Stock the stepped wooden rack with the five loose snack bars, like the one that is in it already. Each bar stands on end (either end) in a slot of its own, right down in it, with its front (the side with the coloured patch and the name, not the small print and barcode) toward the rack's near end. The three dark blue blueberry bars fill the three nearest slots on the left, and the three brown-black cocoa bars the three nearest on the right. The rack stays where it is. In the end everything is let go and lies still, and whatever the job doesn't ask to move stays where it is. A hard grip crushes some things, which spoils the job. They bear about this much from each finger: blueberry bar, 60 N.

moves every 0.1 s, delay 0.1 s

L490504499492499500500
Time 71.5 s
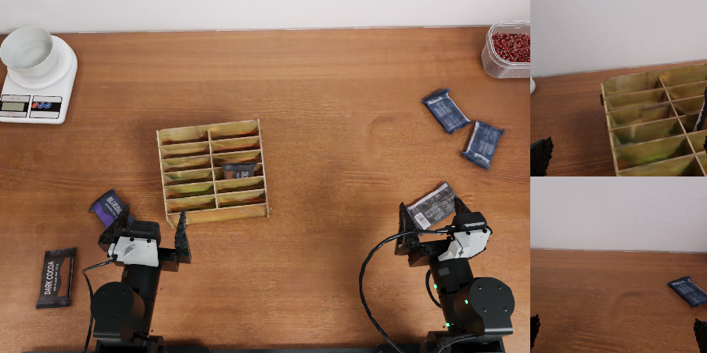C568 R563677310487507599599505512087 L450680309508509599599505491087

L480509497483498500500
L476504496480498500500
L481494497482502500500
L484494498482504501500
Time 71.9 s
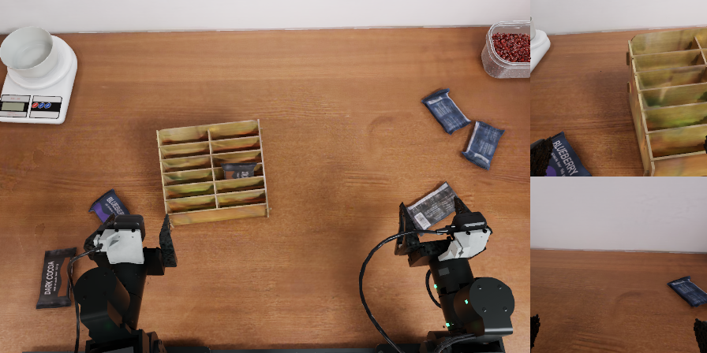C568 R563677310487507599599505512087 L441687307499533595600503500087

L483496498482504501500
L482496499482504502500
L479495500483504503500
L476496501482503504500
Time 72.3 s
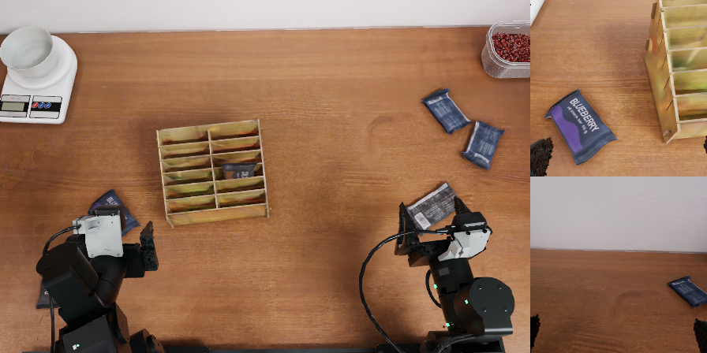C568 R563677310487507599599505512087 L432691304499561579600499502087

L474497501482502504500
L471497501482502505500
L468499501481500506500
L465500501480499506500
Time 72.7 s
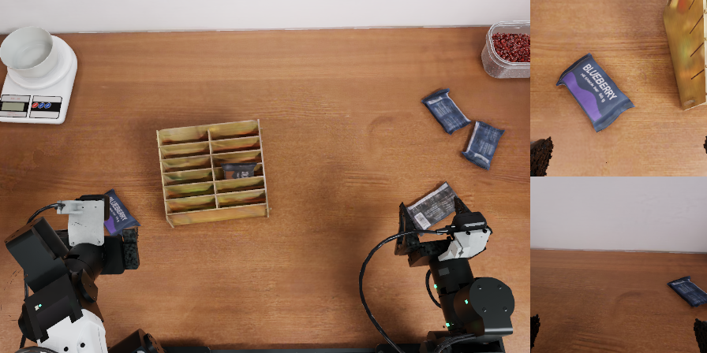C568 R563677310487507599599505512087 L425694303501580560600498501087

L464501500479498506500
L462502499479497506500
L461502498479497507500
L461503498478497507500
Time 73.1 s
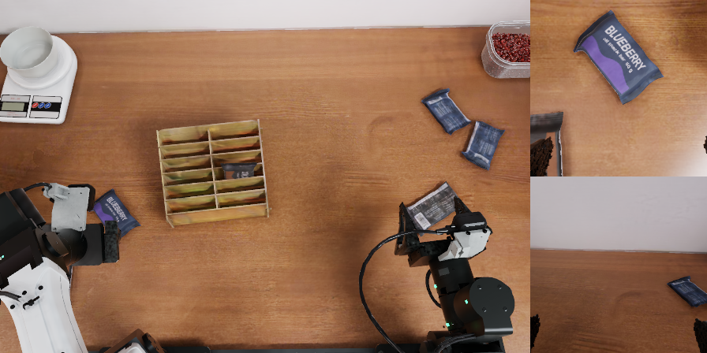C568 R563677310487507599599505512087 L416698301500593536600498503087

L460504497477497507500
L460504497477496506500
L459505496477496506500
L459505496477496506500
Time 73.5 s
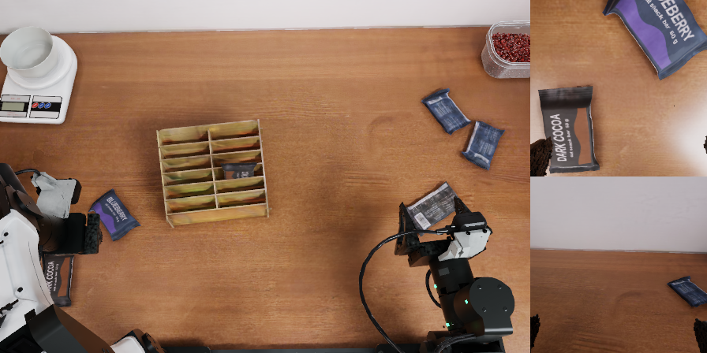C568 R563677310487507599599505512087 L407701300499600508600501505087

L460506496477496507500
L461506496477496507500
L463506495479496506500
L469504496484496506500
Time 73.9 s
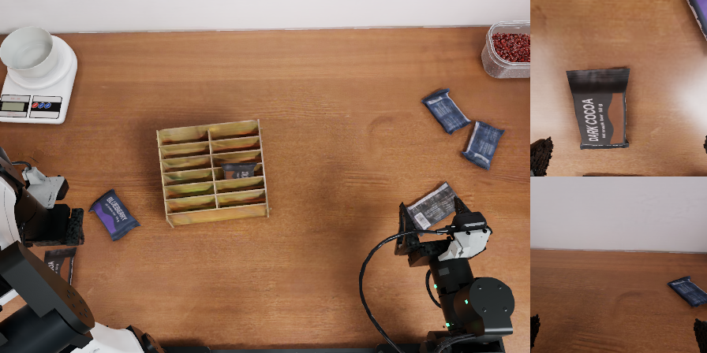C568 R563677310487507599599505512087 L397704299498598482600503505087

L476505496489496506500
L482506496493497505500
L486507496495497504500
L488505497496497503500
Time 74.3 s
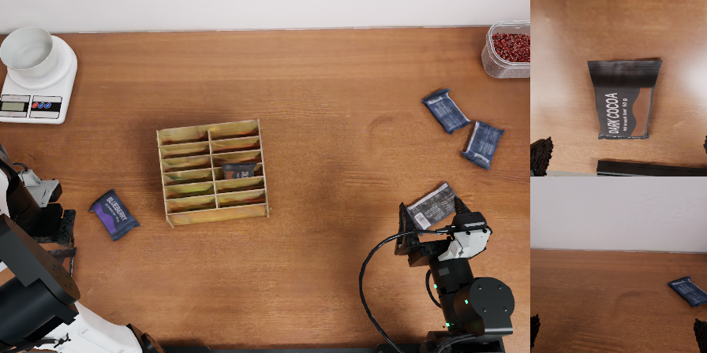C568 R563677310487507599599505512087 L393707297496596472600506506087

L490505498498497503500
L491506498499497503500
L493508497500497503500
L495510496499498502500
